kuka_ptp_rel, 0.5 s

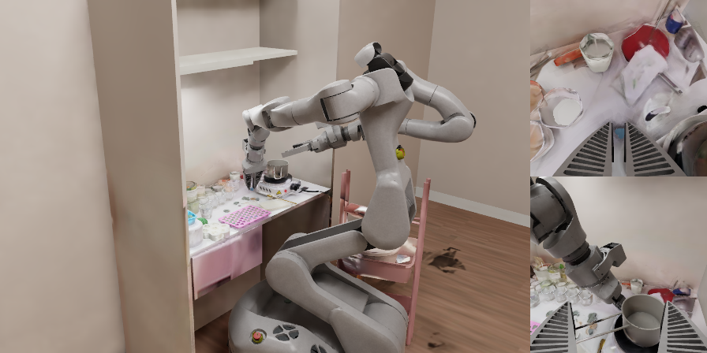R joints -143 4 8 -166 6 -25 6, 353 -262 205, 92 -1 -38, -2 -100 -2, 119. L joints 0 -19 90 -36 -93 50 16, 531 -275 21, 25 -37 -89, -70 -70 9, 16. Camera -301 1666 836, 35 -87 -34, -93 -37 0

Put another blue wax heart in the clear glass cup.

R: GRIP(119.0)
L: PTP_REL {A1 -1.54, A2 -1.58, A3 3.88, A4 2.35, A5 -3.42, A6 -0.81, A7 -1.29}
L: GRIP(4.4)
